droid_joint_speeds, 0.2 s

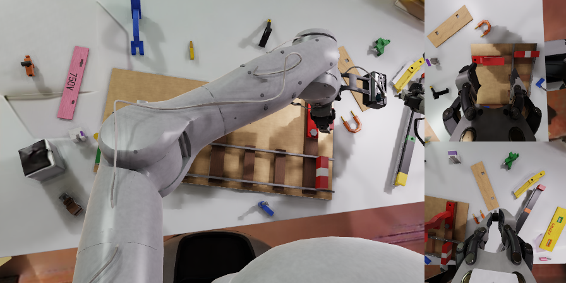R joints -86 -32 87 -108 -34 14 55, 452 -394 141, 60 4 -80, 6 -100 -1, 13. L joints 19 -92 -13 -65 33 -35 -57, 390 -173 152, -6 -50 -86, -99 13 0, 68. Camera 155 195 868, 23 -14 -96, -3 -99 14

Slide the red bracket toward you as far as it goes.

[0.50, -0.20, -0.50, -0.05, -0.24, 0.38, 0.39, 1.00, -0.01, 0.30, -0.11, -0.40, -0.18, 0.30, -0.23, 0.44]
